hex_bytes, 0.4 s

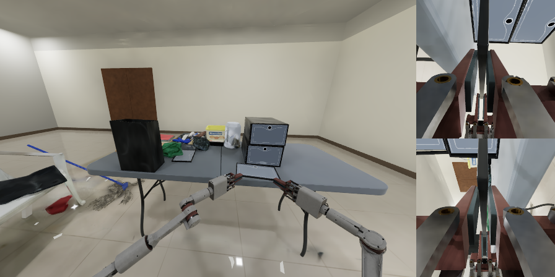R 346 390 572, -45 -1 89, 0 100 1, 8. L 167 390 614, 80 0 60, 0 -100 -1, 8. Base. Camera 428, 0 28 96, 100 -1 0

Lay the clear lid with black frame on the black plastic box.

800800800800800800FFF800800800800800800FFF8158FA800
